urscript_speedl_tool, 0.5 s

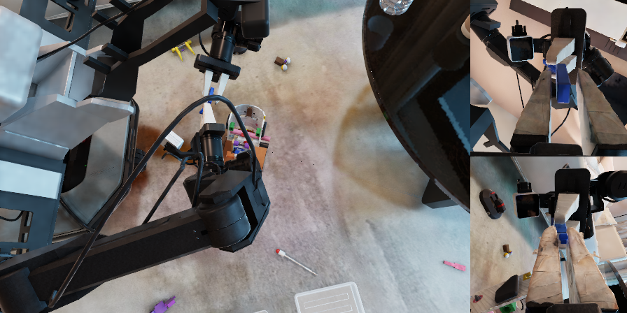R -68 672 356, -12 1 99, 33 -94 5, 5. L -56 673 394, -19 15 -97, 94 31 -14, 24. Camera 987, 0 94 33, 100 0 0

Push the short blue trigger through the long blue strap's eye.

speedl(in_tool([-0.001, 0.000, 0.000, 0.00, 0.00, 0.00]), a=5) # right
rq_move(255) # right
speedl(in_tool([-0.001, 0.000, 0.005, 0.00, 0.00, -0.01]), a=5) # left
rq_move(255) # left
